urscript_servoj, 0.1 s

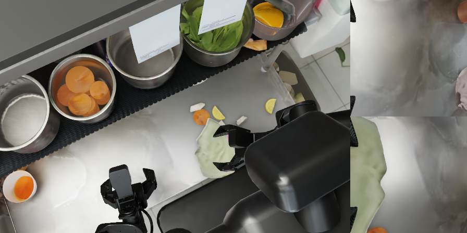R joints -11 -47 70 -119 -30 32 -10, 222 0 17, 31 59 -74, 88 -47 -1, 82. L joints 49 35 14 -145 45 50 18, 269 270 109, 60 -11 -79, -18 -98 0, 94. Camera 105 194 1273, 21 -11 -97, -45 -89 0
servoj([-0.1984, -0.8282, 1.2261, -2.0806, -0.5197, 0.5610, -0.1770]) # right
rq_move(33) # right
servoj([0.8564, 0.6141, 0.2358, -2.5274, 0.7805, 0.8769, 0.3086]) # left
rq_move(1) # left

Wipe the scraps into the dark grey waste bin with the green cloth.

servoj([-0.1704, -0.9367, 1.2221, -2.0891, -0.5202, 0.4971, -0.1490]) # right
rq_move(40) # right
rq_move(2) # left
